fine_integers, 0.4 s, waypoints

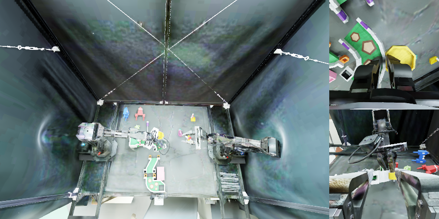R 34 -135 259, 1 99 -16, 100 -1 2, 31. L 59 48 132, 16 -36 -92, 87 -39 30, 5. Camera -234 9 1226, 45 -1 -90, 2 -100 2
3407,-13485,25936,-13256,-13360,-11530,3068,5906,4786,13237,23298,14404,-839,527

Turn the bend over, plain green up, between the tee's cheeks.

3458,-13144,24465,-13560,-13508,-11177,3246,5012,3888,15946,20310,14443,-3636,0
